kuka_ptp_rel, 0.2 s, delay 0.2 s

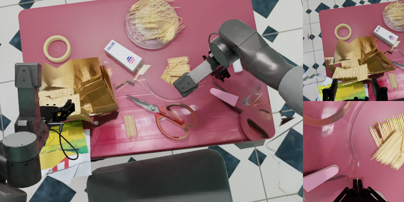R joints 42 25 -79 -51 -28 2 55, 415 -201 7, 1 1 -100, 90 43 2, 0. L joints 18 31 13 -123 -52 59 32, 356 221 195, 53 -12 -84, -17 -99 3, 70. Camera 143 22 1164, 18 -3 -98, -17 -99 0

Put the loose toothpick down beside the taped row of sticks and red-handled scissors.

R: PTP_REL {A1 0.52, A2 1.45, A3 0.12, A4 -3.45, A5 -0.03, A6 1.19, A7 2.31}
R: GRIP(0.0)
